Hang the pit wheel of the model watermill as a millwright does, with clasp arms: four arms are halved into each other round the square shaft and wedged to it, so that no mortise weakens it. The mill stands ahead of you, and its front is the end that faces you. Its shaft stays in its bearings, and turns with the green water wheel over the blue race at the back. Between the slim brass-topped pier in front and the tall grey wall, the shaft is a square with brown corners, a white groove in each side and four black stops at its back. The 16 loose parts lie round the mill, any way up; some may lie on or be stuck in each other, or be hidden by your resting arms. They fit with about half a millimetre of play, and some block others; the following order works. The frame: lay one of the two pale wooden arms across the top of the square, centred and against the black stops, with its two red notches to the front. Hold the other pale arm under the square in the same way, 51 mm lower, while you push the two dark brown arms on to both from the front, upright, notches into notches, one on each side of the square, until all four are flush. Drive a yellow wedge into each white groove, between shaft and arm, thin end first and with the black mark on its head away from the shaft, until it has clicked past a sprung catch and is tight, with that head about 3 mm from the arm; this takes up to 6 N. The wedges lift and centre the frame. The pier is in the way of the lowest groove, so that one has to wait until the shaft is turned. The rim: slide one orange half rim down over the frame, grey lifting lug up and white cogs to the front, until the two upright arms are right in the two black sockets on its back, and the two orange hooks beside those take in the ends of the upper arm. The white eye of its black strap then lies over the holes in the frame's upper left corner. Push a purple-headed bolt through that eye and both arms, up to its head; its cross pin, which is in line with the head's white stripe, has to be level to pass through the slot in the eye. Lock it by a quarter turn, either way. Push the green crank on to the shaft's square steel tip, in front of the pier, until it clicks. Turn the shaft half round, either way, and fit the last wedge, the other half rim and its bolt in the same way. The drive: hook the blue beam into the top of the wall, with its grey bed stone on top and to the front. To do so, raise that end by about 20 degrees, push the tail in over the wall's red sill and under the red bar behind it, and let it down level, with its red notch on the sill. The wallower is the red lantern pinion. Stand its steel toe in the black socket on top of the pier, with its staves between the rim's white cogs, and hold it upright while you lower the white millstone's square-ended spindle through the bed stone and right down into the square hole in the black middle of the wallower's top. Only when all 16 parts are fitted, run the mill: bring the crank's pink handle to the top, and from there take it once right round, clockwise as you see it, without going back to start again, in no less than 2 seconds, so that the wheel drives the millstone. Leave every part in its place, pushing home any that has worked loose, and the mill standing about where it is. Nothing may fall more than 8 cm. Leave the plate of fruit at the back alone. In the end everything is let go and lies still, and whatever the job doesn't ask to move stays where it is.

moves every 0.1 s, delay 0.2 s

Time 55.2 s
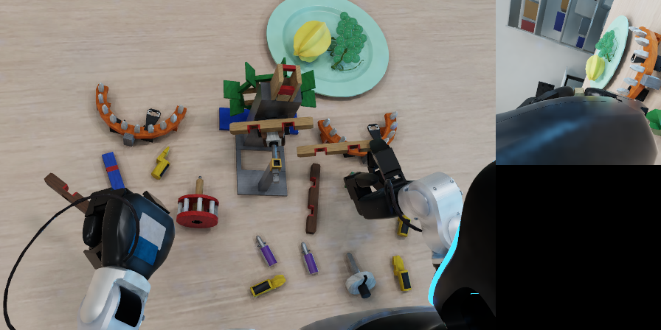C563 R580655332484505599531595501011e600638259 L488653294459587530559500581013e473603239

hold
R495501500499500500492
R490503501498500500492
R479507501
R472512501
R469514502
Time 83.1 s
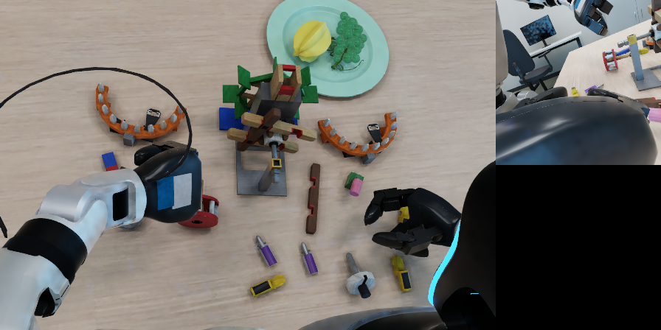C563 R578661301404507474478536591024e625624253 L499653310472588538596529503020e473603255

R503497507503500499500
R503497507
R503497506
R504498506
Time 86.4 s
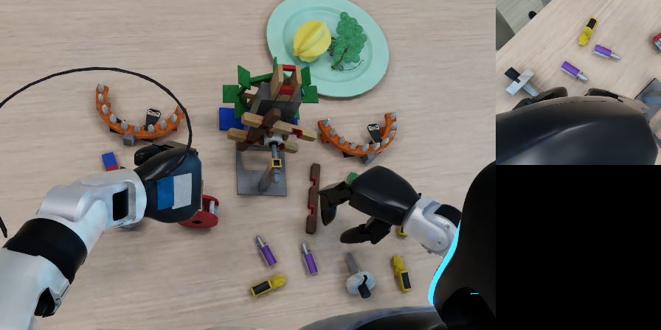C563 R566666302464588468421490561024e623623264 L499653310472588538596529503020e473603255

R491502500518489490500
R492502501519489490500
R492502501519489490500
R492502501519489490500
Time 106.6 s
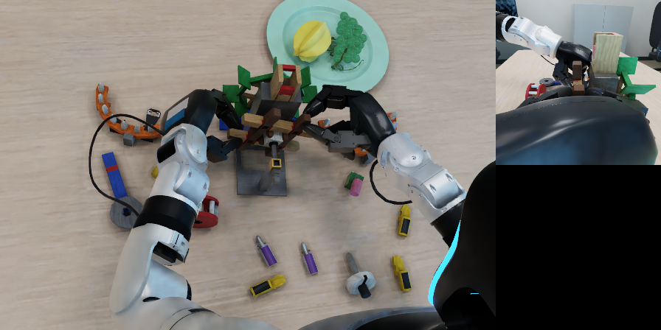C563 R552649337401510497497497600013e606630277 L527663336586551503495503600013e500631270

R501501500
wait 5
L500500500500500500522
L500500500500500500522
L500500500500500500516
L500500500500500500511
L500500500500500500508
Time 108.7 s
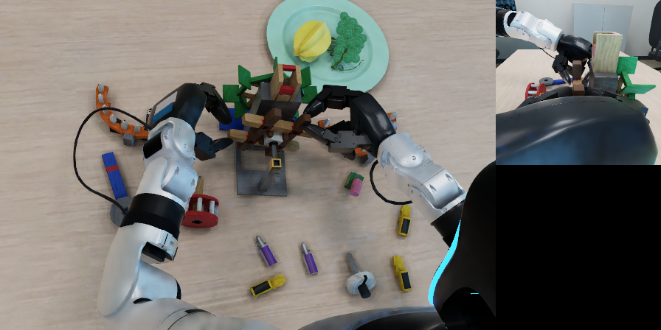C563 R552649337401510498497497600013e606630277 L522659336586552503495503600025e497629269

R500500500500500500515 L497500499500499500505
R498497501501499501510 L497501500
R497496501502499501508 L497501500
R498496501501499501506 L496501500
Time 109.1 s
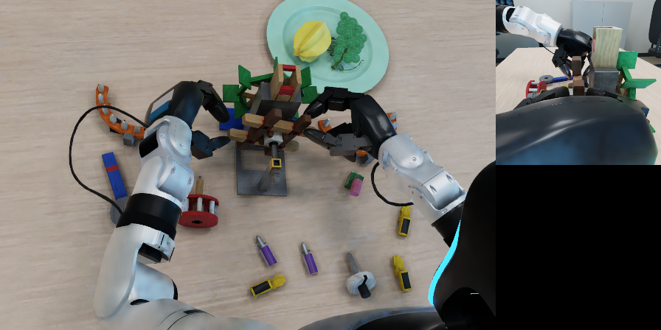C563 R553650337401512498498499600021e606630277 L522658336586551503495503600025e496629269

R498496500501499501506 L497501500
R498498500501499501505 L498501500
R498498500501500501505
R504497501500500500505
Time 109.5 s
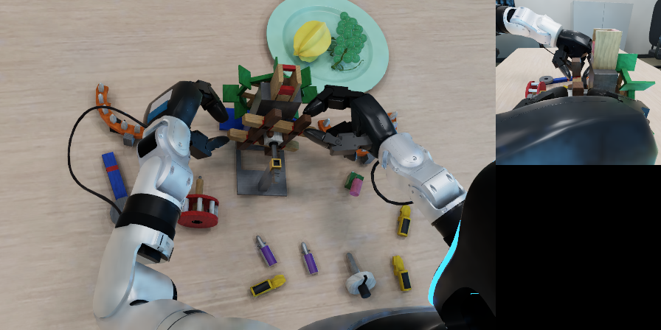C563 R552649337401511497497498600023e606629277 L521658336586551503495503600025e496629269

R509497501500500500505
R512496501
R511496501
R510497500
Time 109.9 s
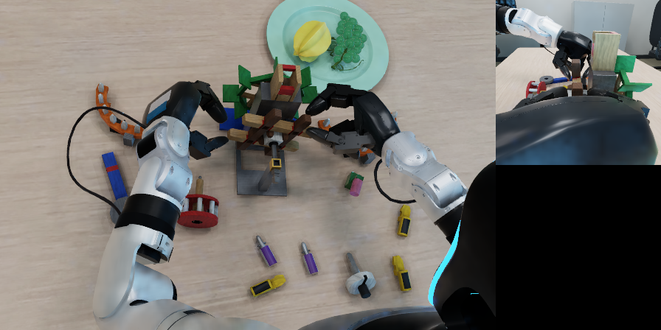C563 R555648337401512497497497600023e607629277 L521658336586552503494503600025e496629269

R509497500
R509497500
R509497500
R507498500
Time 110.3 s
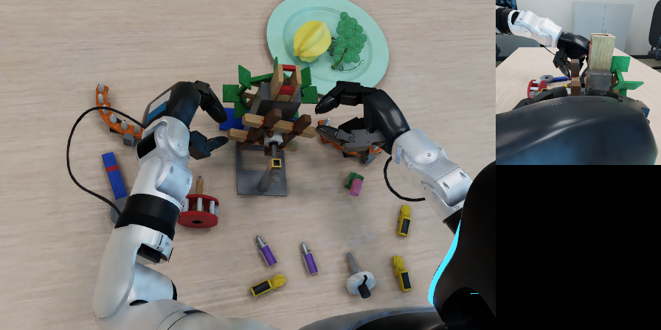C563 R558647338401512497497497600023e609628277 L521658336586552503494503600025e496629269

R505499500
R503500500
R503500500
R502500500
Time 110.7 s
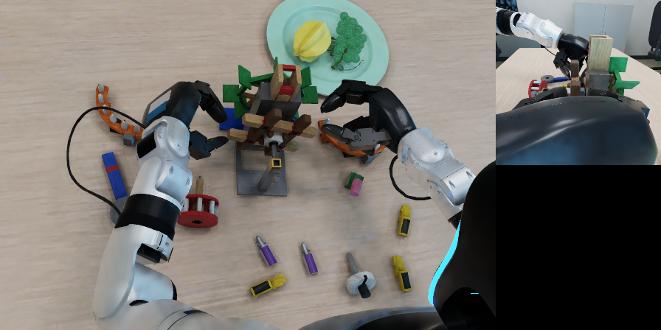C563 R559647338401511497496496600023e610628277 L521658336586552503494503600025e496629269

R502501500
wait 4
R504500499503499495496 L489497490
R507499499506497491500 L478494481
R507499498508495488500 L473489475
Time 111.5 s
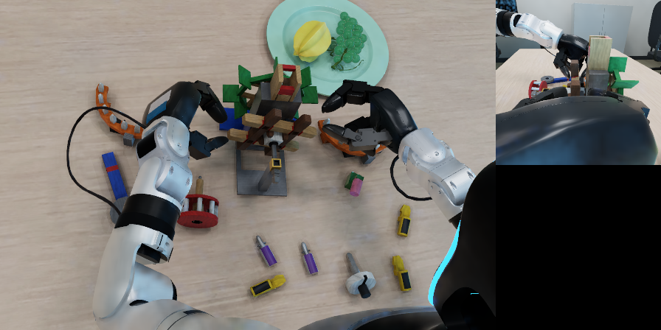C563 R560647338401513497497496600023e611627276 L518659333585552504494504600025e494629266

R502500498506496491500 L486489485
R502499497506496491500 L486490484
R504499497508495490500 L482493478
R507500496509495488500 L476493471500501500500
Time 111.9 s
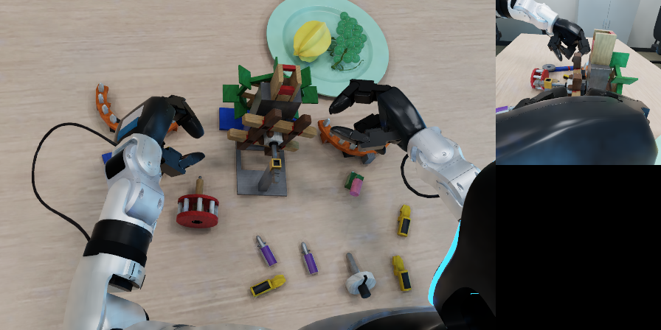C563 R562647338403522495493490599023e613626276 L512657327585552504494504600025e489628259

R503501497506496492500 L485492482
R503502495506496491500 L485491482
R506503494507495490500 L480492477
R508503493509494488500 L474492472
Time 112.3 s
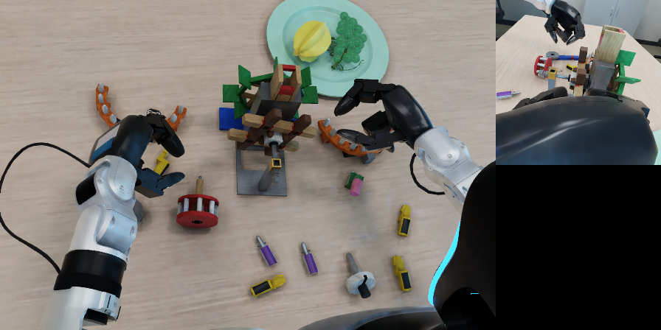C563 R564647337406533493487483598023e615625276 L505656318585552503494504600025e485626250

R504502495507496491500 L484491483
R506504492508495489500 L493493494
R510506489511494485500 L498496500
R514508485513493482500 L498499499
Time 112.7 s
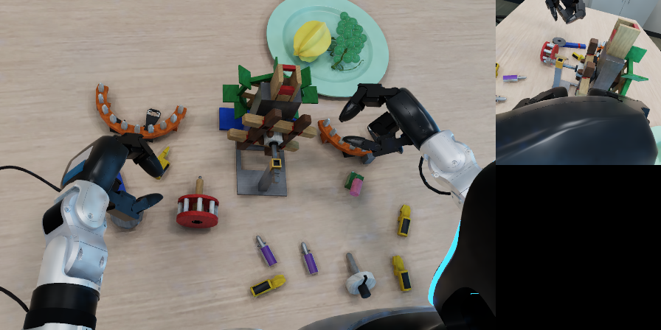C563 R567648334411544491479477595023e618623274 L499654310585552503494504600025e482624244

R513508484514492482500 L498499499
R513509482514492482500 L498500499
R513509482514492481500
R514509480514492481500
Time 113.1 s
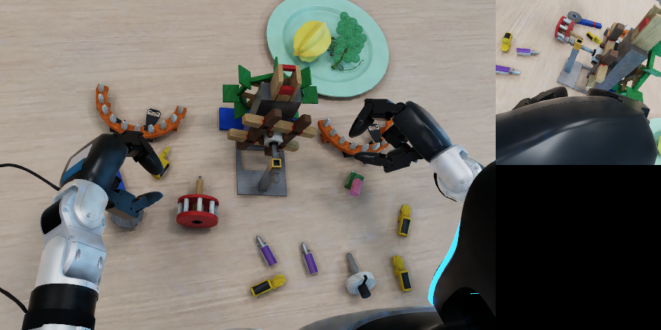C563 R574652328425565493464468588023e624620269 L498654310585552503494503600025e482623243

R514509480514491481500
R514510479514491482500
R514511479514492482500
R515511479514492482500
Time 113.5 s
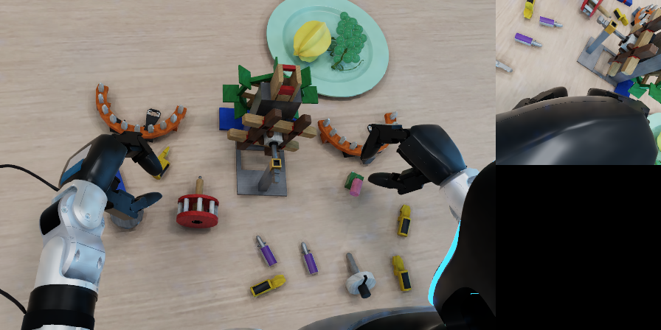C563 R580656321441581499449464578023e628616264 L498654310585552503494503600025e482623243

R516511480515492481500
R517511480515492481500
R517511480514492481500
R517510481514492481500
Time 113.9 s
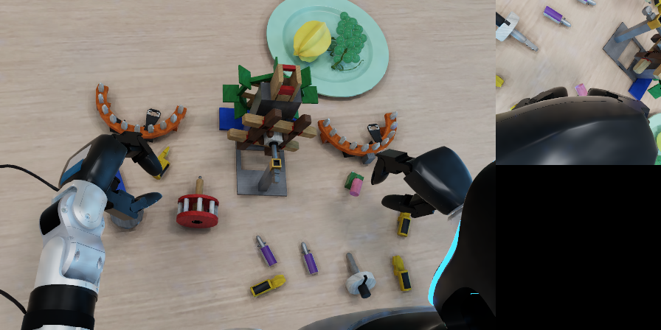C563 R585660314456590507436463568023e631613260 L498654310585552503494503600025e482623243

R516510481514492481500
R516511482514492481500
R515511483514492481500
R515511484514492480500
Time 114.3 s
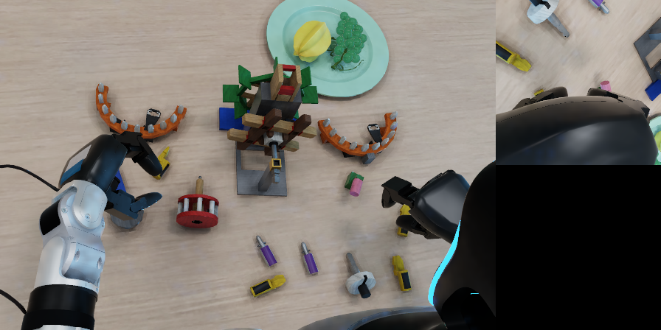C563 R591663308475595519423468556023e633611256 L498654310585552503494503600025e482623243

R515511485514492480500
R510508490509494487500
R508508491509494487500
R508509490509494486500
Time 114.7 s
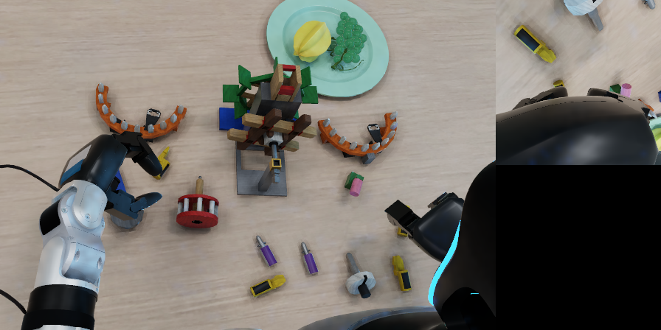C563 R596666304492594533414476544023e633611253 L498654310585552503494503600025e482623243

R507509490508495488500
R506508492507495488500
R506509493507495488500
R506510493507495487500
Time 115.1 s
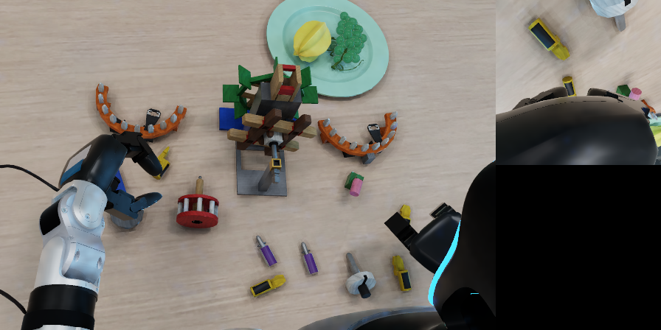C563 R598668303501590543409483538023e632613251 L498654310585552503494503600025e482623243

R505510494508495487500
R505510496508494486500
R504509497508494487500
R502507496504496491500
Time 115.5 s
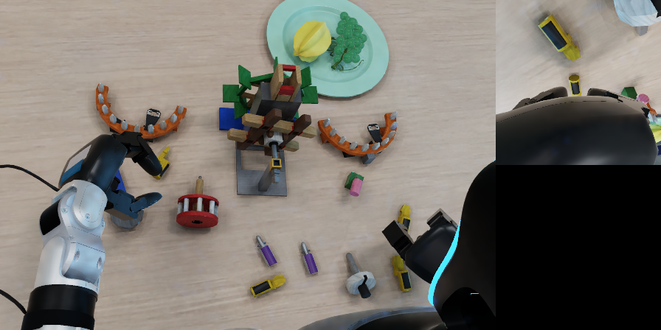C563 R600671303513583554405494531023e631615250 L498654310585552503494503600025e482623243

R501505495501498495500
R500503495
R500503495
R499503495
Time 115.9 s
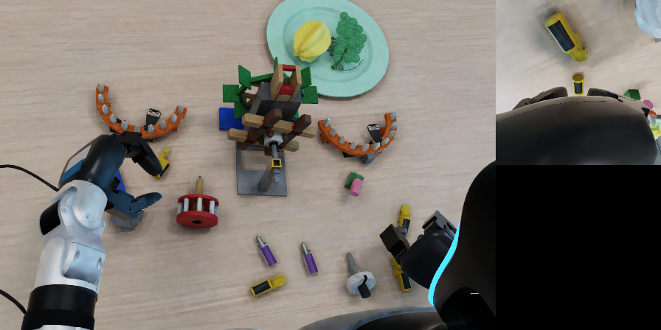C563 R601672303516581557404498529023e630617250 L498654310585552503494503600025e482623243

R499503495
R500502496
R500502497
R500501498
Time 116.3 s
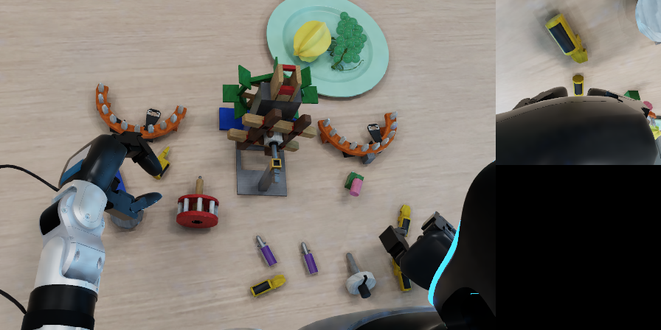C563 R600672302516581557404499528023e630617250 L498654310585552503494503600025e482623243

hold
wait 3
R501506504
R502510507
R503513508
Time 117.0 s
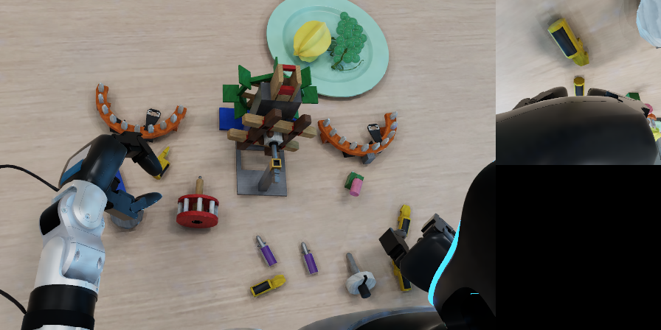C563 R600673302516581557404499528023e629618250 L498654310585552503494503600025e482623243

R504512506
R504510506
R504508505
R503507505
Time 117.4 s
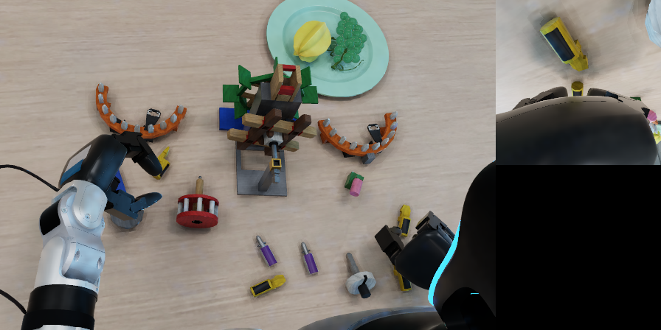C563 R601677305516580557404500527023e627621252 L498654310585552503494503600025e482623243

R503506505
R503506505
R502505504
R502503503
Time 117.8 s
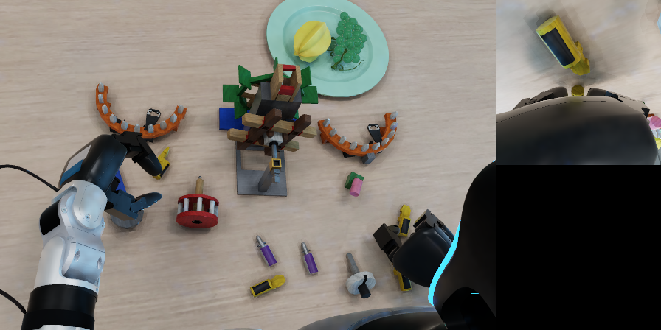C563 R601679306516580557404500527023e627622252 L498654310585552503494503600025e482623243

R501501502
R501501502
R501501502499501501477
R501501502499501501477
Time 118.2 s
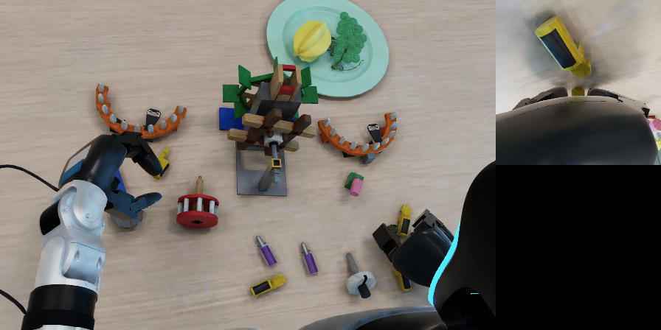C563 R601679306516580558404500527023e626623253 L498654310585552503494503600025e482623243

R500501501500500501486
R500501500500500500489
R501501500500500500489
R500501500499500500489
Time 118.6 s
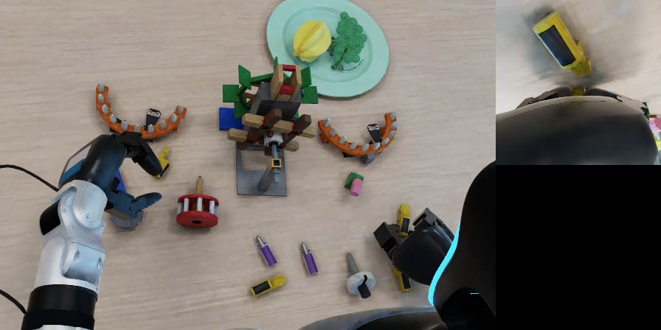C563 R602679306515580558404499527015e626623253 L498654310585552503494503600025e482623243

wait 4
R500488500
R500476500
R487464502499500504490
R474459507499500509490
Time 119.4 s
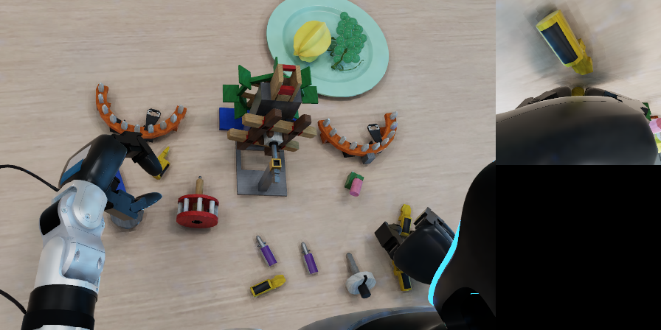C563 R602677306517582555404501527015e628620253 L498654310585552503494503600025e482623243

R463466508497498512490
R460475508496497512490
R459480509496497512490
R474487506498498508490
